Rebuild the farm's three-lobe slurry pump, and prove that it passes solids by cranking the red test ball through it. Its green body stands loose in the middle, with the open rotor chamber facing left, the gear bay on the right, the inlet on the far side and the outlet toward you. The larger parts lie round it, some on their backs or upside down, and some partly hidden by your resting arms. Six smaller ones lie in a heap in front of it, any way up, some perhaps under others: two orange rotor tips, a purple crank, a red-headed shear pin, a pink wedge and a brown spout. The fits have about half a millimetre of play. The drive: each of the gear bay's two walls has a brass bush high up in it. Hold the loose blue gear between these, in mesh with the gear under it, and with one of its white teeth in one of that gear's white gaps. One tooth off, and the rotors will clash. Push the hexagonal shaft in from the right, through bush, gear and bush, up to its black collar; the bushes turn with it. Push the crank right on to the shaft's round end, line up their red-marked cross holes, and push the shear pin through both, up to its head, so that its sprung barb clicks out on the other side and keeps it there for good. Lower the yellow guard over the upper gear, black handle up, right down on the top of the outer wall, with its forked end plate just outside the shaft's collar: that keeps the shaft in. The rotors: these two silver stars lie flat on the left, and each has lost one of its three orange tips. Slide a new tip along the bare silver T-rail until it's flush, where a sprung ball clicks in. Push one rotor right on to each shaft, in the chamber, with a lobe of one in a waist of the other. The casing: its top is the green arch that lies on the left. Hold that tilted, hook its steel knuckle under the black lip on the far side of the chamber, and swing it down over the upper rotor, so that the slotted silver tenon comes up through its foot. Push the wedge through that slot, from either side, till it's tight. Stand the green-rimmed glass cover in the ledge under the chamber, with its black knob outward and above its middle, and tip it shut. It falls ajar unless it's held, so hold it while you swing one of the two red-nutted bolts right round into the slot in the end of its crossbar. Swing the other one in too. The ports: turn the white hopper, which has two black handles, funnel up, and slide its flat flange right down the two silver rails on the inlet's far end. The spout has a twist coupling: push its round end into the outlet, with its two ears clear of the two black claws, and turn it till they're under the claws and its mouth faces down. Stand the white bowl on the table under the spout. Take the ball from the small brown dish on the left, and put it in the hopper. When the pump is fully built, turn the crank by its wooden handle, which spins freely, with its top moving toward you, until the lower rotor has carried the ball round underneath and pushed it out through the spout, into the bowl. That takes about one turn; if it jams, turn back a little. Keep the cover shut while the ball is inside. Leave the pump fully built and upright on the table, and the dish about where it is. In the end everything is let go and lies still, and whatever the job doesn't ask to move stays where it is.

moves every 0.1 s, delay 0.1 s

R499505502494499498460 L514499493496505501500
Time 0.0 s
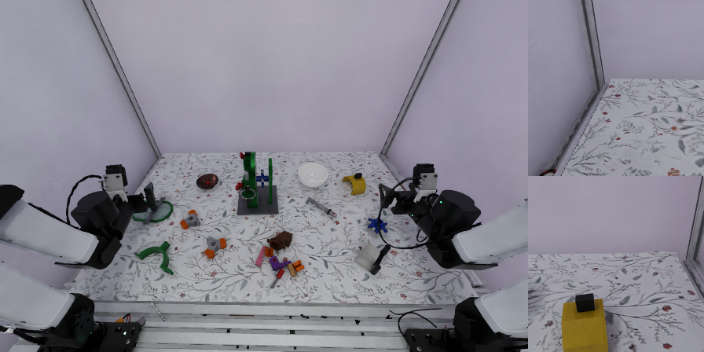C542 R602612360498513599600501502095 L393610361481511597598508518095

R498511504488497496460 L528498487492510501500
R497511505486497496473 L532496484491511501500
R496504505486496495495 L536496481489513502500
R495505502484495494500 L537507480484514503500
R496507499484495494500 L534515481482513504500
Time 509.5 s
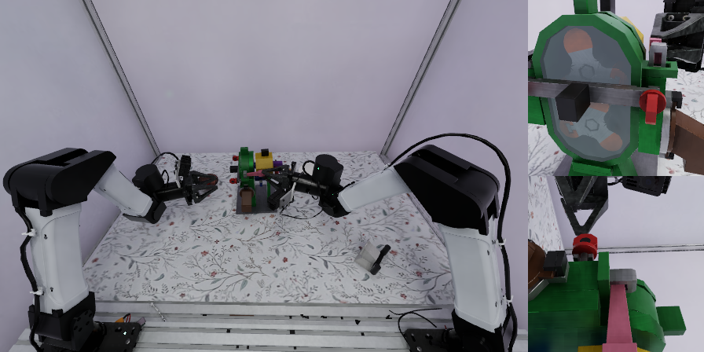C542 R495603364406498535502400499017 L457613366597500526526500403045

R498499497498510499490
R499498497498509498490
R499498497498508497490
R498498497498507497490
R498497497498506496490
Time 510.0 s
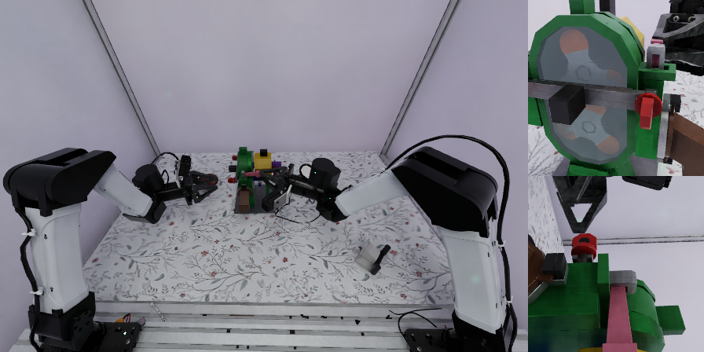C542 R493603363408497540503400499017 L457613366597500526526500403045

R498497497498505495490
R499497498498504495490
R500497498498504495490
R501497498498503496490
R502498498498502496490
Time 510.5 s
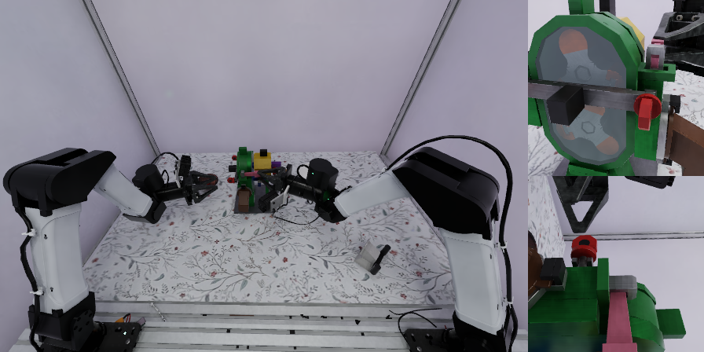C542 R492602363410499543501400499017 L457613366597500526526500403045

R503498499498502497490
R504499499498501497490
R503499499
R503499499
R503499499
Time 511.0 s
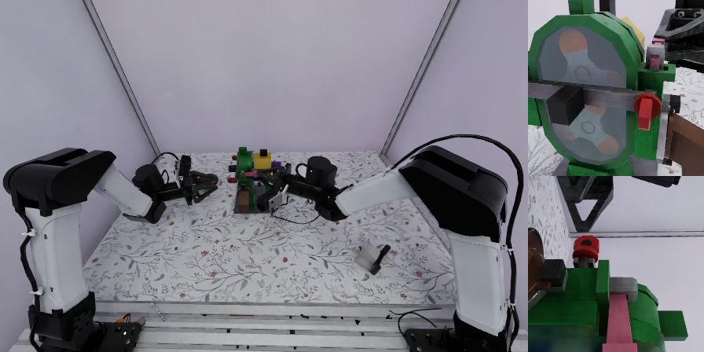C542 R492602363410503544497400501017 L457613366597500526526500403045

R502499499
R502499499
hold
hold
hold
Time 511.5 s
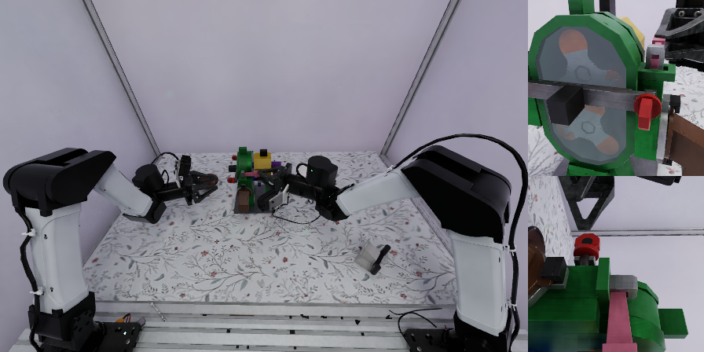C542 R492602363411503545497400501017 L457613366597500526526500403045

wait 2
R501498501
R501498501
R501497501
R500497501
R498497501501500501490
R497497501
R496497501501499501490
R497497502
R497497502
R497497502
R497497502
R497497502
R497497502
R497497502
R497497502
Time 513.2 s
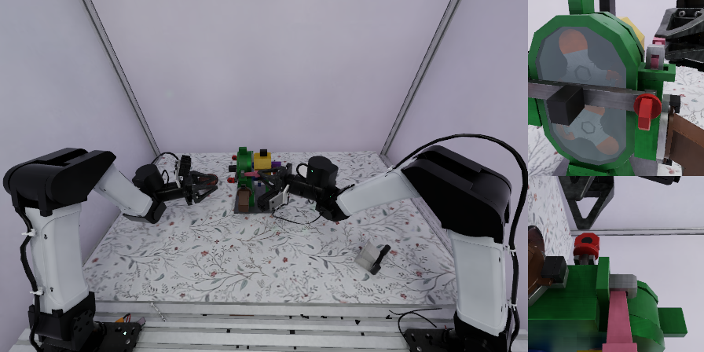C542 R492602363411503545497400501017 L457613366597500526526500403045

R497499501
R498499501
R499499501
hold
hold
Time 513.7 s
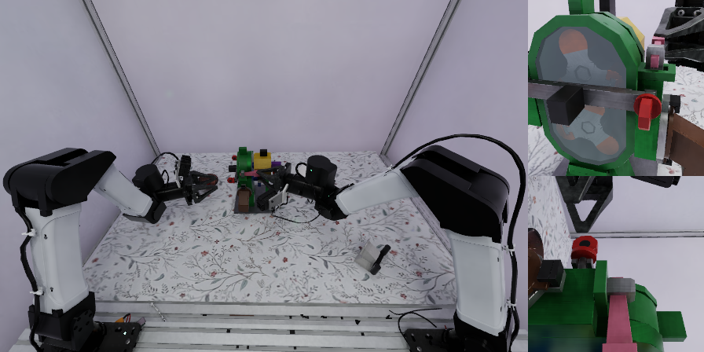C542 R491602363410503544497400501017 L457613366597500526526500403045

hold
hold
hold
R498499501
R496499501
R495500501501500501490
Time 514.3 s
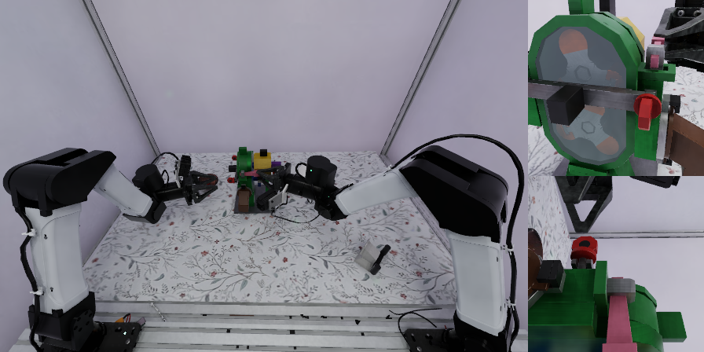C542 R491602363410502543498400500017 L457613366597500526526500403045

R494500501
R494500500
R494500500
R494500500
R494500500
